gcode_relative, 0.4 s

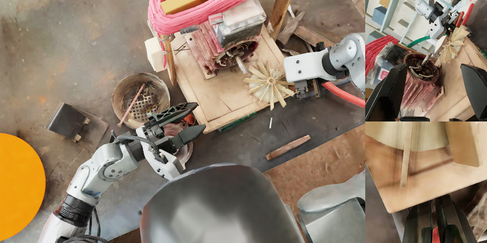R 238 -298 13, 7 25 -97, 98 -21 2, 5. L 209 -36 132, 15 -99 1, -52 -9 -85, 57. Camera 114 22 670, 18 -6 -98, -31 -95 0

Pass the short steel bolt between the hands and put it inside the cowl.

T1 G91 G1 X-4.1 Y-3.8 Z16.9 A0.4 B-1.2 C-0.4 S0.0
T2 G91 G1 X-1.1 Y0.3 Z-0.1 A-0.5 B0.5 C0.0 S57.5
